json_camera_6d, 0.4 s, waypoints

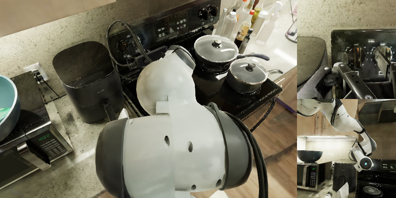R -67 -214 861, -55 -64 53, 83 -43 34, 53. Camera 883, 0 -60 -80
{"arm": {"position": [-0.067, -0.214, 0.861], "rotation": [-0.007, -0.633, -0.774, 0.834, -0.431, 0.344], "gripper": 0.053}}

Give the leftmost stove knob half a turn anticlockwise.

{"arm": {"position": [-0.087, -0.224, 0.901], "rotation": [-0.034, -0.631, -0.775, 0.844, -0.433, 0.316], "gripper": 0.037}}
